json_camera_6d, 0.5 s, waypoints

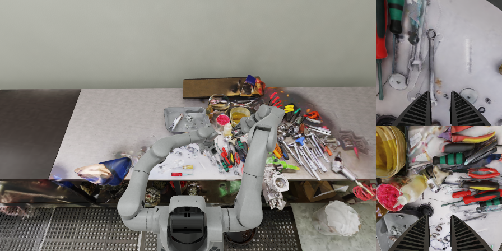R 318 47 1399, -33 36 87, 4 93 -36, 36. L 115 188 1505, -4 44 90, -86 44 -25, 34. Camera 1429, -2 -53 -84
{"right": {"position": [0.318, 0.047, 1.399], "rotation": [0.943, 0.082, 0.322, 0.043, 0.931, -0.363], "gripper": 0.036}, "left": {"position": [0.115, 0.188, 1.505], "rotation": [0.507, 0.781, -0.365, -0.861, 0.442, -0.251], "gripper": 0.034}}

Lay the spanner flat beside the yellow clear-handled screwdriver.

{"right": {"position": [0.317, 0.046, 1.399], "rotation": [0.943, 0.083, 0.321, 0.042, 0.930, -0.364], "gripper": 0.037}, "left": {"position": [0.138, 0.191, 1.516], "rotation": [0.475, 0.805, -0.355, -0.879, 0.412, -0.240], "gripper": 0.035}}
